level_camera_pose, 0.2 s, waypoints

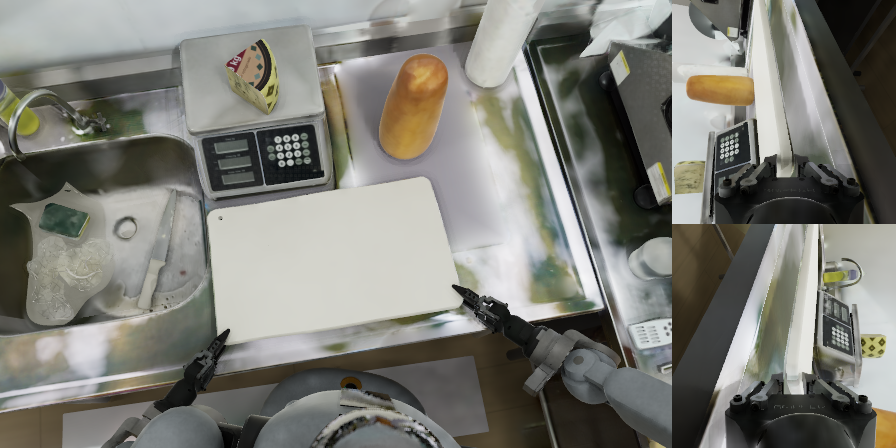R 252 1124 213, -74 29 60, -19 -96 22, 22. L -222 1122 120, 50 28 82, -9 96 -27, 21. Camera 1405, 0 95 31, 100 0 0
R563781303426529560481404522022 L444780280550528582491596473021

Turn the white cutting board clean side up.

R562783301425530559480405524000 L446782279551530581489595471000
